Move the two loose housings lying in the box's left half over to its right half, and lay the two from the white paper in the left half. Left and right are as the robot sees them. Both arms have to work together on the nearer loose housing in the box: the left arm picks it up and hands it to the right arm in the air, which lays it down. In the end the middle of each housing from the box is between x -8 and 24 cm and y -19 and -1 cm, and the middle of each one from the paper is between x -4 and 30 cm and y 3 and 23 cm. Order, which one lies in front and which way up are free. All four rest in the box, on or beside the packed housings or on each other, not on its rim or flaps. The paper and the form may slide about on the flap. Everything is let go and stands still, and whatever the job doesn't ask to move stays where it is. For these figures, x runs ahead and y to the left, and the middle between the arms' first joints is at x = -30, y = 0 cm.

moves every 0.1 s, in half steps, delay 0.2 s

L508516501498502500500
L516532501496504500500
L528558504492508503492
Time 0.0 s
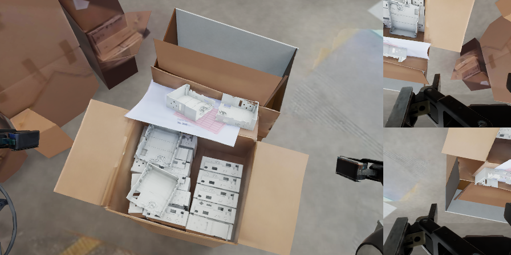C565 R585637295504587548400500509088e560597147 L407637310503587549400500506088e412595159

L541576507492510503492
L549586513490512503493
L553590513490514503494
L553590515490514503494
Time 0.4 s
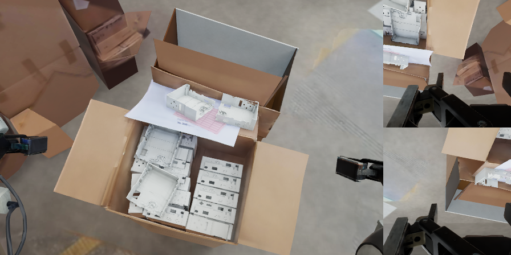C565 R585637295504587548400500509088e560597147 L410644310503589546400499508080e412594160

L555588515490512503494
L543564511492510503500
L543564511492508501494
L543566511492508501494
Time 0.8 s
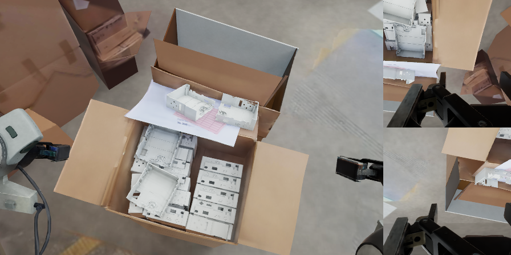C565 R585637295504587548400500509088e560597147 L416658310504591541401498514074e410590165

L549578513492510501495
L543562511494508500500
L545568511492508501494
L547572511490508501494
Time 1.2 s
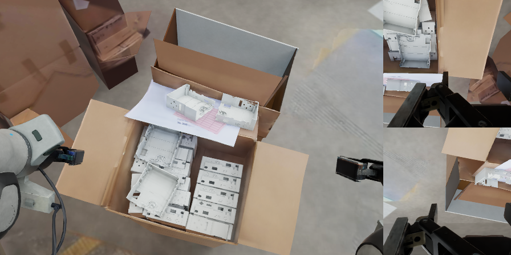C565 R585637295504587548400500509088e560597147 L421668311504593536402497519068e409585171

L551580511490510501494
L543564509492506499500
L545570511492506499494
L547574511490508501494
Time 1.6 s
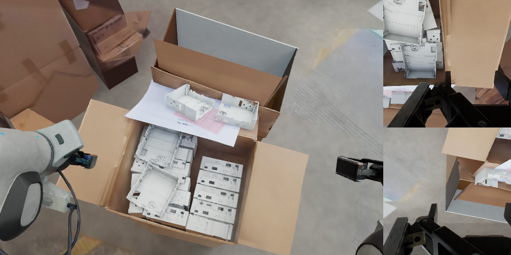C565 R585637295504587548400500509088e560597147 L426678312504595532403496524062e409580179

L551582511490508501494
L543566509492506501500
L545570509492506501494
L547574511490506501494
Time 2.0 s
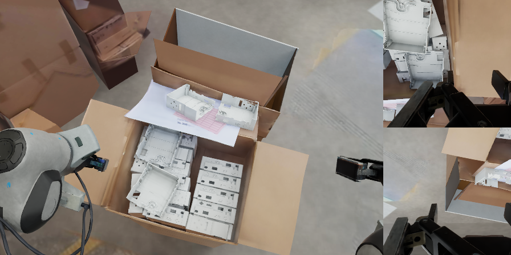C565 R585637295504587548400500509088e560597147 L431688312505596528404496528056e410575191

L553582513490508501495
L545564513492506499500
L547568515490506499494
L549572519490506501494
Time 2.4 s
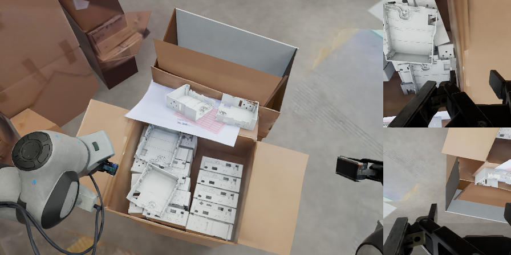C565 R585637295504587548400500509088e560597147 L436699312504597523406496533050e412571203

L553580519488508501495
L545564517492506501500
L547570519490506501494
L547572519490506501494
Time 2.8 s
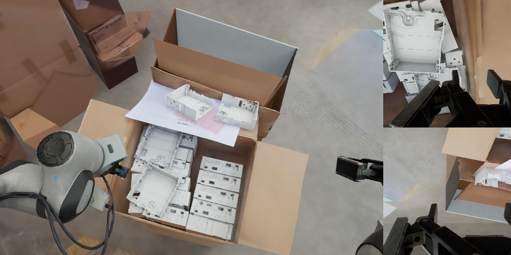C565 R585637295504587548400500509088e560597147 L441710312504598518407497537044e416569219

L547572517490506501495
L543564517492506501500
L539556516494504498500
L535548516496504498500
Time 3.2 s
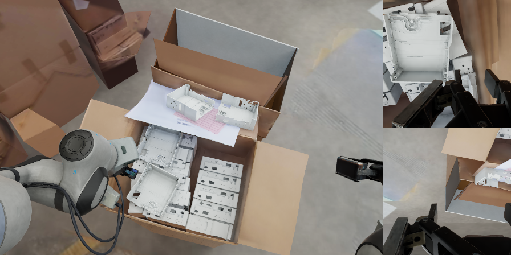C565 R585637295504587548400500509088e560597147 L445719313504599513409498541038e419570231

L531538514
L529532512498504500500
L525526510
L523522511498504500500
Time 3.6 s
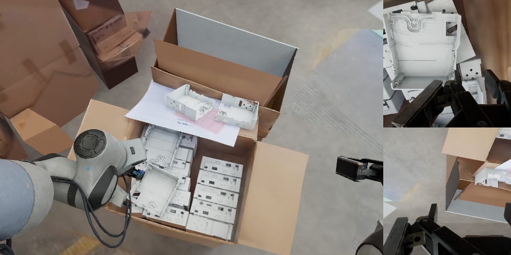C565 R585637295504587548400500509088e560597147 L449726314504599510409499542038e423572241

L521520511498502500495
L521520511498502500495
L521520511
L519516509
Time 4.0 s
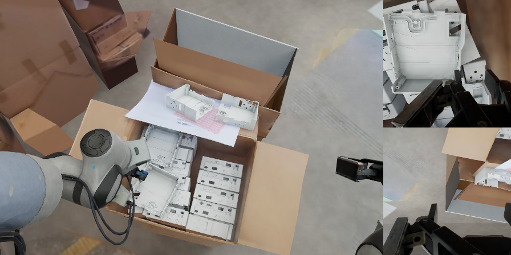C565 R585637295504587548400500509088e560597147 L450729314503600508410499544036e424574245

L517512509
L515506509
L512504507
L512502507
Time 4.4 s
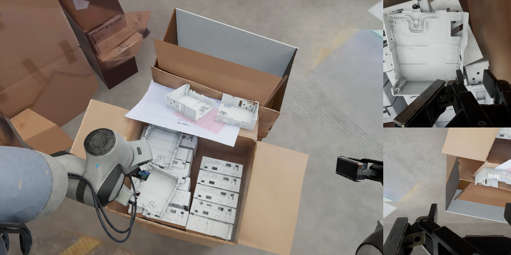C565 R585637295504587548400500509088e560597147 L451731314503600507410500544034e425575247

L510502507
L510502505
L506502504
L504502502
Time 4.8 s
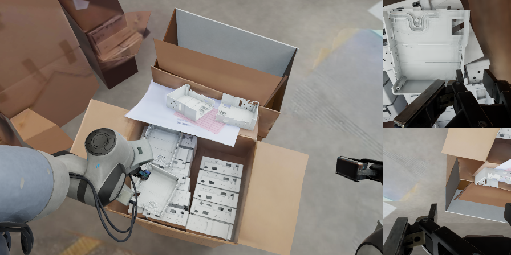C565 R585637295504587548400500509088e560597147 L452731315503600508410500544034e426575248

hold
hold
hold
hold
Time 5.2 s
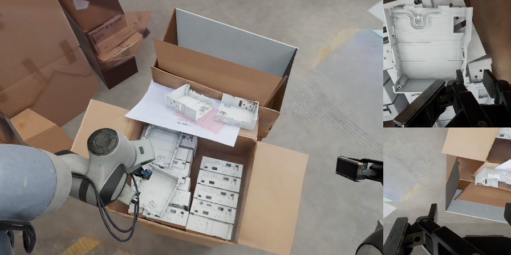C565 R585637295504587548400500509088e560597147 L453731315504600508410500544034e426575249

hold
R488512505498494500500 L498508502
R474524508496490500500 L498518502
R453542517494480500492 L500536502
R437554524492474503492 L502552502500502500500
R428562529492470503493 L502560504
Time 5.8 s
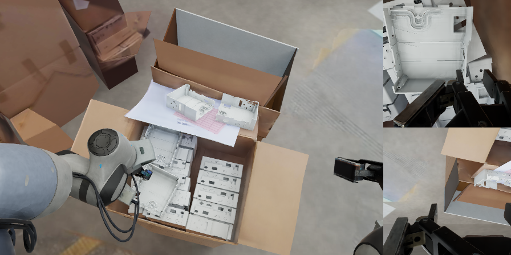C565 R584638295504588547400501506088e561597147 L453732315504600508410500544034e427576250

R424564531490468505494 L502562506
R422566533490468505494 L503558508
R422566533490468507495 L501554510
R444546526494476506500 L499538508
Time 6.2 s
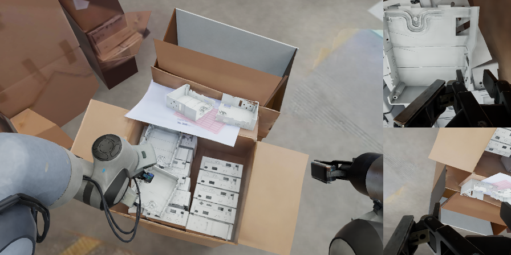C565 R574647298498590543400501492077e567593150 L454739315504600508411500545034e429580257

R446546526494476506494 L497526508
R442548526492474506494 L496518506
R432556526492472506495 L494514506
R445544522494478504500 L494508504
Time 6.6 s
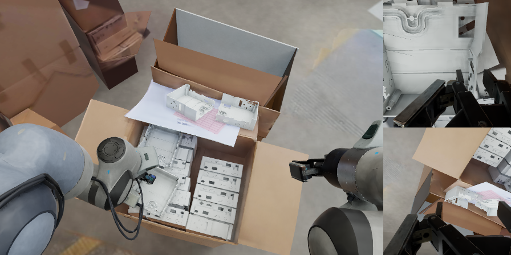C565 R566656301492592539402500479072e572588157 L455746315504600508411500545034e431584263

R441548524492478505494 L494506502
R440550526492476505494 L494504502
R430556529490472507495 L494502502
R446544526492478506500 L492502503
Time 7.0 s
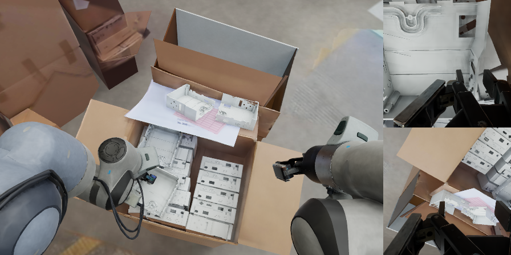C565 R557663303488593534405499468066e576583164 L455747316504600508411500545034e432585264

R444546528492478506494 L492502503
R442546532492476505494 L494502502
R432550534490472505495 L496502502
R446536532492478505500
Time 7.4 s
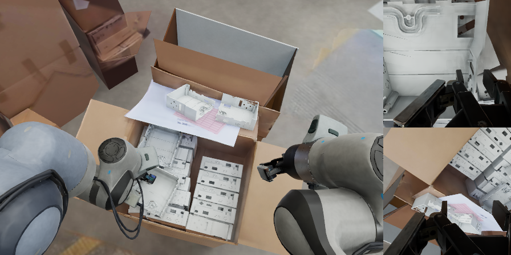C565 R549671305483594528410496457060e578578174 L454747316504600508411500545034e432585265

R444540536490478505494 L500502500500500502466
R442546538490476505494 L500500500500500502466
R432552538490472505495 L500500500500500500468
R448540535492480503500 L502500500500500500483
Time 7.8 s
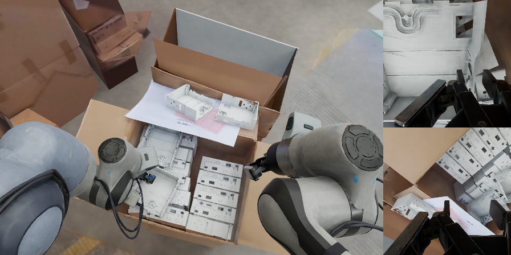C565 R541679308478595522416493446054e579573186 L454747316503600508411499545024e433585265

R446544536492480501494
R442548538492478503494
R432554538492472503495
R448542535494480502500
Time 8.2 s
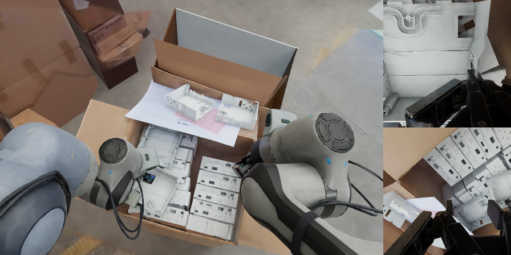C565 R533686310476596515423490437048e576570199 L454747316503600509411499545003e433585264

R446546538492478501494
R440550540492476503494
R432556540492472503495
R448544535492480503500
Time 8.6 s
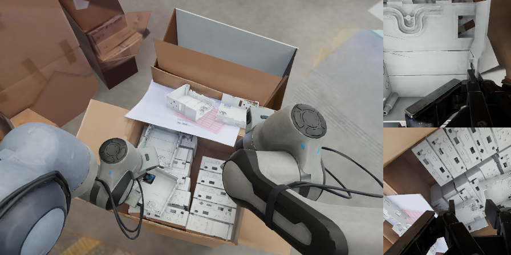C565 R525693313473596508432487428043e571569211 L454747316503600509411499545003e433585264

R446548536492480501500 L502492498
R440550534490478501500 L502482498
R448540529492480503500 L502480498
R454532527492484503494 L508454494
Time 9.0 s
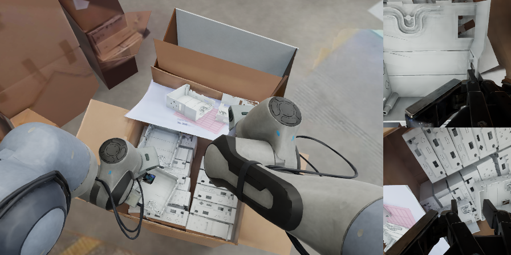C565 R517701316473596502441485421040e562570222 L454747316503600509411499545003e433585264

R461526523492486503494 L511426489
R471514516494492502495 L527404486494502498497
R477504512496494504500 L541388485490502499497
R482498507 L559394490484504497497
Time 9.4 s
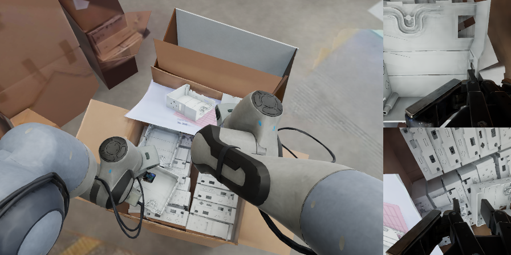C565 R512707319473596497447483417034e555573230 L455745317503600508411499545003e432584262

R484494505 L572406497480504495497
R484492503 L562430500482504495497
R486494503 L560450504482506493497
R488494503 L554464505482506493497
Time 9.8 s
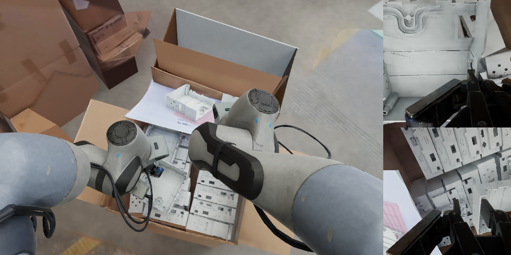C565 R512707320473596496449482416034e554573232 L464733317504600501411503546003e430578254

R492498503 L552470503482506493497
R496500502 L548476503482506493497
L546482501484506493497
R502504502 L536490500486506493497
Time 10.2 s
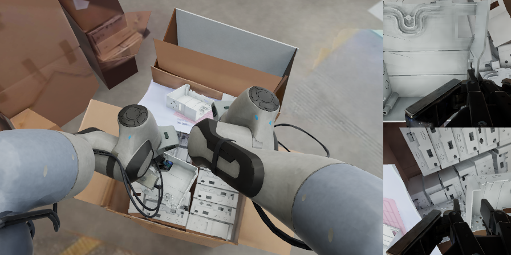C565 R510706320471596495450481416034e554573232 L472727319505600493412508547003e430578253

L532492498488506495497
L530492498488506495497
L530490496490506493497
L532488496490504493497
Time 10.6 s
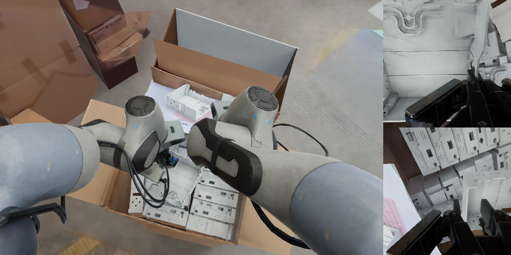C565 R510707320471596495450481416034e553574232 L475726320505599489412510547003e431579254

L532488496490504493497
L528488494490504493497
L524490494490504495497
L518492493492504495497
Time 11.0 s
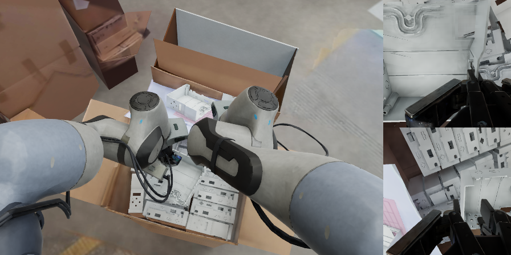C565 R510707320471596495449481416034e553574232 L478726320506599487413511547003e432579255

L515492491494504494497
L513494489494504494497
L513492489494504494497
L511492491496504494497
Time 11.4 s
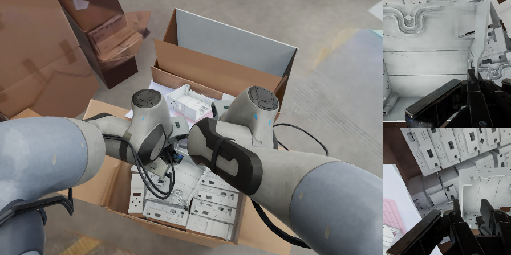C565 R510707320471596495449481416034e553574232 L479726321506599486413512547003e432580256

L508494495
L502496498
hold
hold
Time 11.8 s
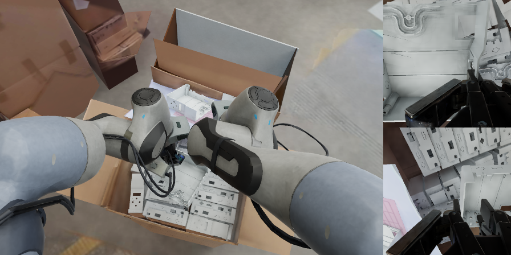C565 R510707320471596495449481416034e553574232 L480725320509598484414516549003e432580256

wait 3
R496508500
R492518501
R486540501
R484558505
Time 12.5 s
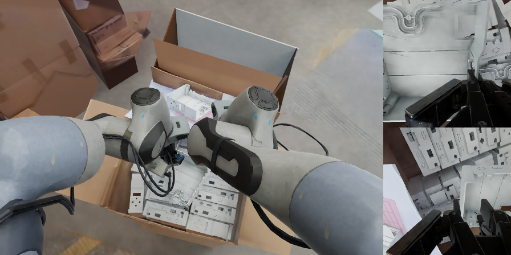C565 R509707320471596495450480416034e553574233 L480725320509598483414516549003e432580256

R485566509
R489566511
R489558513500500496500
R491546515
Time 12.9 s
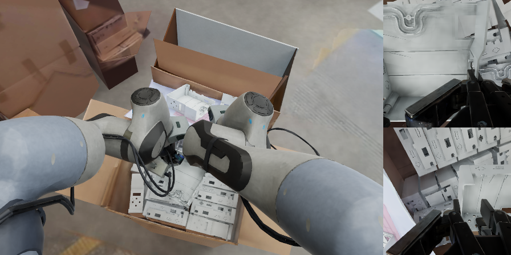C565 R507714319470595494450479416034e550575236 L480725320509598483414516549003e432580256

R493536514
R495530514
R497522514
R499522512
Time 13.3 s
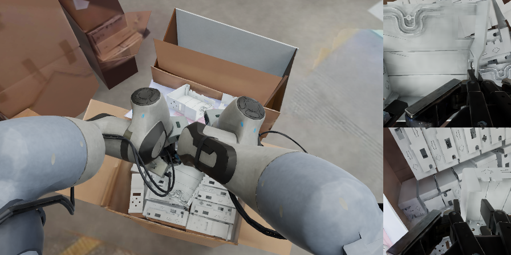C565 R505719319471595493450479416034e546578239 L480725320509598483414516549003e432580256

R499522510
R499522510
R499520510
R501518510
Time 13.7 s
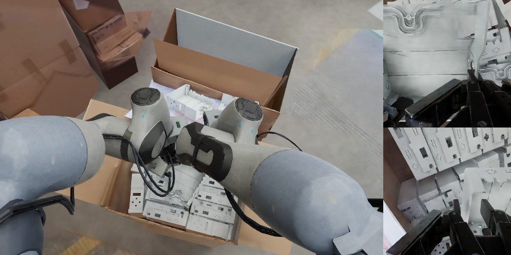C565 R505721320471595493450478416034e545579241 L480725320509598483414516549003e432580256

R501514510
R501512510
R503510510504500498466
R503510510504500498466
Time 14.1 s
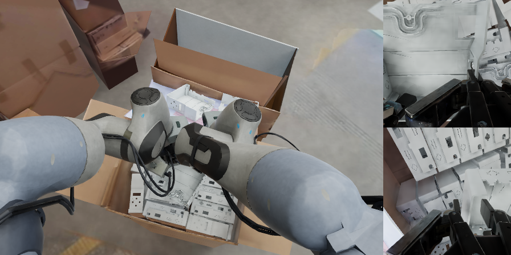C565 R504722319471595493450478416034e544579242 L480725320509598484414516549003e432580256

R503510508502500498468
R500508504500500498484
R500504502
R500502504
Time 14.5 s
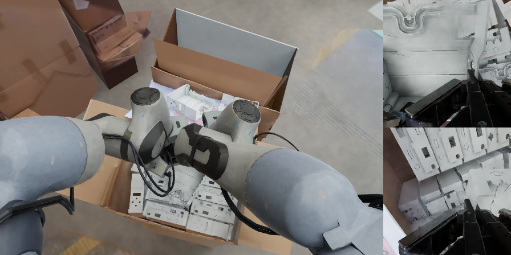C565 R504723320471596494450480416004e544580242 L480725320509598484414516549003e432580256

R500502504
R500502504
hold
hold
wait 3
